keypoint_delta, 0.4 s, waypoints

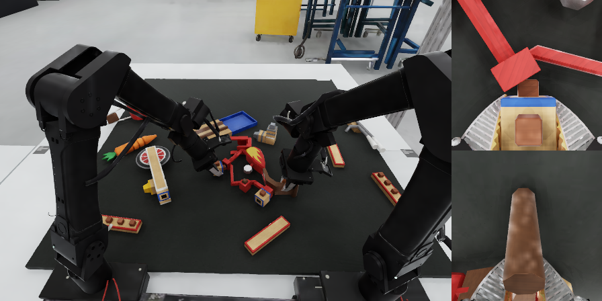R 158 513 446, -19 98 8, -1 8 -100, 15. L -34 535 533, 49 86 12, 25 -1 -97, 31. Camera 566, -1 66 76, 100 1 0

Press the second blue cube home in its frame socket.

R500500500500501486500499514 L501502495492499545504498485
